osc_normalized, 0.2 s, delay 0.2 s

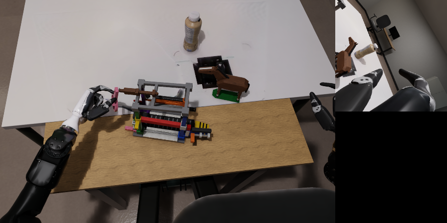R 427 -341 316, 85 52 -1, 25 -38 89, 26, tips -1 92 171, -1 139 178, -14 100 120, -32 100 120, -50 102 118. L 519 197 195, 21 -98 -2, 98 21 2, 15, tips -1 104 162, -4 139 173, 7 102 116, 26 106 115, 44 111 111. Camera 117 64 872, 44 -3 -90, -8 -100 0

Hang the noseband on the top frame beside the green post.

[0.000, 0.000, 0.000, 0.000, 0.000, 0.000, 0.43, 0.000, 0.000, 0.000, 0.000, 0.000, 0.000, 0.000, 0.000, 0.000, 0.000, 0.000, 0.000, 0.000, 0.000, 0.000, -0.009, 0.004, -0.002, 0.000, 0.000, 0.000, 1.00, 0.000, 0.000, 0.000, 0.000, 0.000, 0.000, 0.000, 0.000, 0.000, 0.000, 0.000, 0.000, 0.000, 0.000, 0.000]
